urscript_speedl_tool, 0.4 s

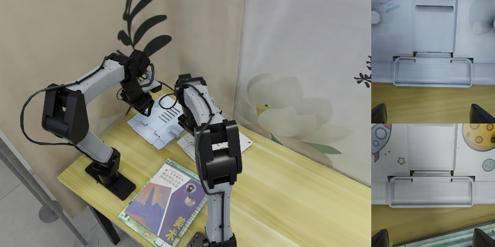R 39 770 605, 15 98 9, 66 -3 -75, 60. L -163 756 718, 14 98 16, 73 1 -68, 59. Camera 896, 0 76 65, 100 0 0

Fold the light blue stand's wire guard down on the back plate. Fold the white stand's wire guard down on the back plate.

speedl(in_tool([0.001, 0.000, 0.004, 0.00, -0.01, 0.01]), a=5) # right
rq_move(99) # right
speedl(in_tool([0.001, 0.000, 0.003, 0.00, 0.00, 0.00]), a=5) # left
rq_move(99) # left
